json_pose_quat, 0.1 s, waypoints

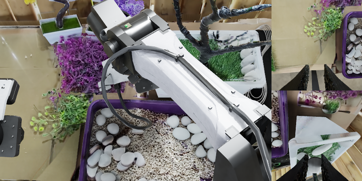R 411 -43 146, 41 -33 -85, 91 24 35, 23. L 251 234 169, 36 -12 -93, -8 -99 10, 26. Camera 36 6 762, 46 0 -89, 0 -100 0
{"right": {"position": [0.411, -0.043, 0.146], "rotation": [0.272, 0.618, 0.738, 0.006], "gripper": 0.023}, "left": {"position": [0.251, 0.234, 0.169], "rotation": [0.056, 0.981, -0.031, 0.183], "gripper": 0.026}}

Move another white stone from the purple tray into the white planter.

{"right": {"position": [0.471, -0.061, 0.136], "rotation": [0.319, 0.630, 0.708, 0.026], "gripper": 0.000}, "left": {"position": [0.251, 0.233, 0.169], "rotation": [0.054, 0.982, -0.031, 0.179]}}
